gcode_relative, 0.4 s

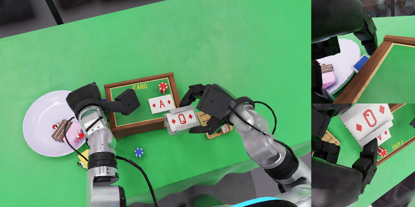R 261 -91 167, 2 71 -71, 100 -4 -1, 53, tips 12 48 133, 11 111 128, -32 41 64. L 404 107 50, 2 -5 -100, -100 9 -3, 89, tips -4 -32 122, -4 -138 132, -39 -44 57. Camera 72 59 771, 38 -13 -92, -34 -94 0

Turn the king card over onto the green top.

T1 G91 G1 X0.0 Y0.0 Z0.0 A0.0 B0.0 C0.0 S35.7
T2 G91 G1 X1.5 Y-2.0 Z-4.6 A0.9 B-0.5 C-0.5 S94.6
